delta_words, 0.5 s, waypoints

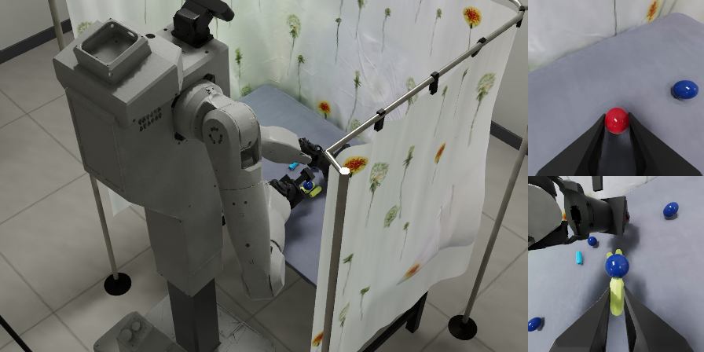R 118 1898 1765, 42 65 63, 58 34 -74, 18. L 292 1958 1902, 72 68 13, 19 -1 -98, 33. Base. Head 0 57. Camera 1989, 0 72 70, 100 0 0

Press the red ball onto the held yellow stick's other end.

R right 0 tipaway 0 close 15 L left 43 up 48 away 2 tipnear 5 ccw 8 tipright 3 close 15 B500500500
